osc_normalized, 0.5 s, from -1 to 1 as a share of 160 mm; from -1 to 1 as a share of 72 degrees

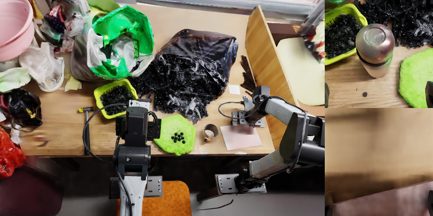R 271 -285 15, 12 -4 -99, -9 -100 3, 98. L 191 207 218, 74 -4 -67, -6 -100 0, 97. Camera -110 200 854, 48 -10 -87, -4 -99 9

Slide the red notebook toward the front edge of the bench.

[0.085, 0.009, 0.086, 0.024, -0.008, 0.042, -1.00, 0.000, 0.000, 0.000, 0.003, 0.001, -0.002, -0.99]
